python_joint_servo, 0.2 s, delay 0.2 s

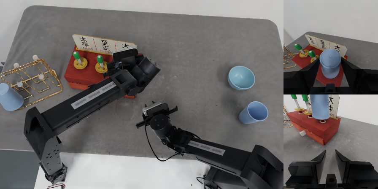R joints 56 81 29 21 28 12, 278 -47 92, 79 36 -50, 44 -90 6, 30. L joints -47 108 94 -42 -56 -49, 410 71 221, 81 33 -48, 37 -93 -2, 61. Camera -1 -8 876, 38 0 -92, 5 -100 2
right.servo_j([0.983, 1.416, 0.506, 0.363, 0.480, 0.201])
right.gripper.move(0.030)
left.servo_j([-0.814, 1.876, 1.637, -0.730, -0.972, -0.857])
left.gripper.move(0.061)

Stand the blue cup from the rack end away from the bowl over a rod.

right.gripper.move(0.031)
left.servo_j([-0.812, 1.880, 1.575, -0.649, -0.958, -0.854])
left.gripper.move(0.044)
